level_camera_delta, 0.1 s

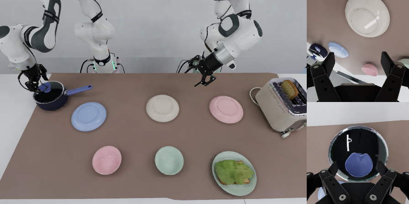R -604 754 650, -1 100 3, 6 -3 100, 88. L 190 646 610, -62 78 -5, 57 41 -71, 78. Camera 886, 1 81 59, 100 -1 0

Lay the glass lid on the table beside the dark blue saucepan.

R503513500498499499499 L500500500500500500499
